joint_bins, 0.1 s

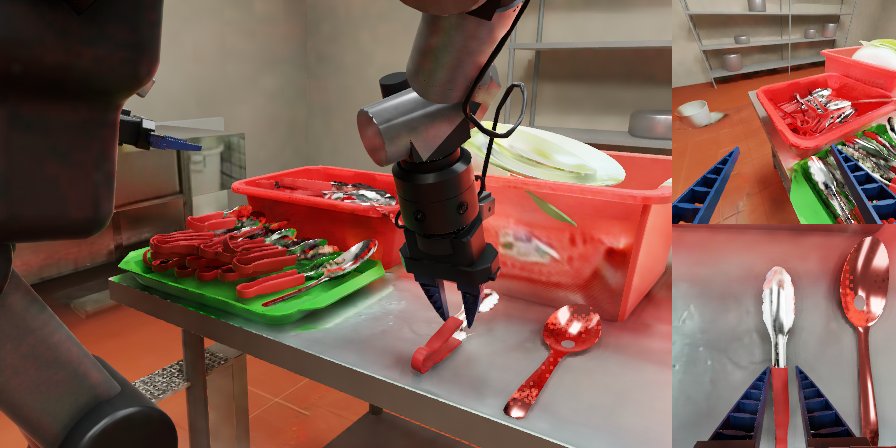R joints -48 -84 77 -114 -44 41 -33, 360 -315 42, 37 5 -93, 19 -98 2, 29. L joints 29 11 28 -130 -97 -45 -34, 342 318 203, 94 -24 -25, -25 -97 1, 101. Camera -234 -723 352, 66 71 -26, 73 -68 0

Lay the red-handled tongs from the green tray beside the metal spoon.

126 126 127 124 126 130 128 72 128 128 128 128 128 128 128 255
